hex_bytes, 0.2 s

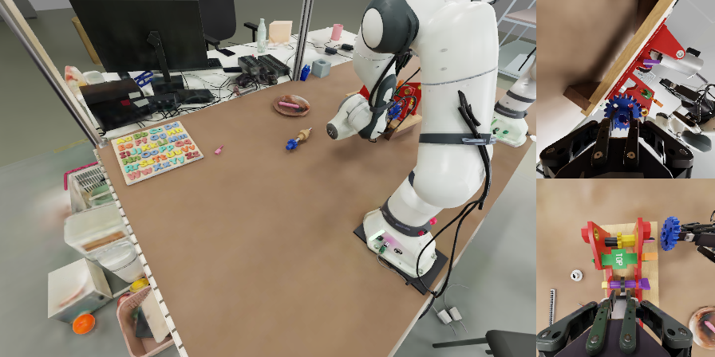R 644 450 1082, 6 100 -4, -86 3 -51, 25. L 587 530 883, 85 2 52, -31 -79 53, 31. Camera 669, 5 76 65, 100 -7 0

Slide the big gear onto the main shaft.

800800800800800800B848007FE826800800800FFF
